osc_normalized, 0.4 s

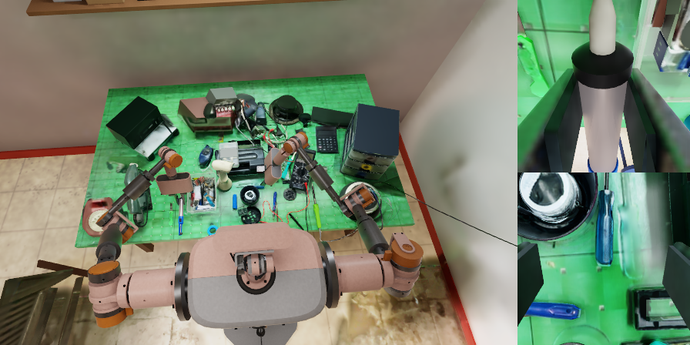R 511 -61 121, 4 34 -94, 100 -7 2, 59. L 433 330 83, -35 -2 -94, 4 -100 0, 19. Camera -107 -1 1353, 46 -3 -88, -7 -100 0

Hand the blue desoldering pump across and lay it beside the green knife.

[0.000, 0.000, 0.000, 0.000, 0.000, 0.000, -0.55, 0.197, 0.122, -0.349, -0.004, -0.011, -0.045, 1.00]
